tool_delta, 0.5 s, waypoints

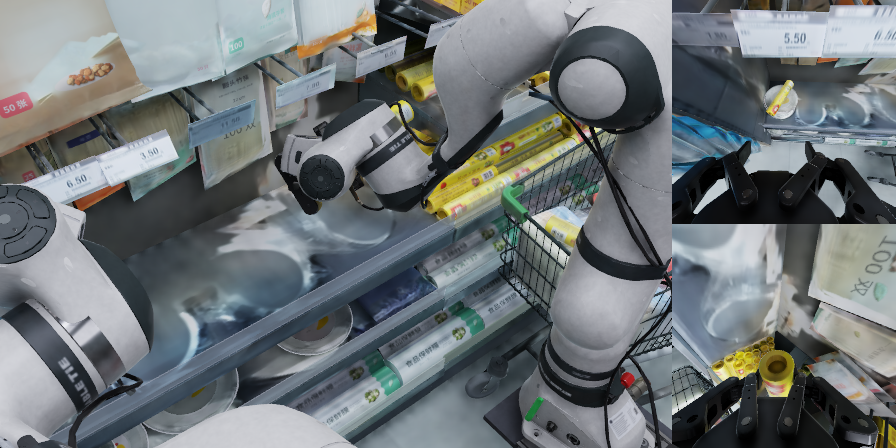R 12 797 1061, 9 51 86, -52 -71 48, 48. L -359 641 502, -32 86 39, 78 1 63, 89. Camera 1052, 0 68 73, 100 0 0

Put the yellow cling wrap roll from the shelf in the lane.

R477504508499497506460
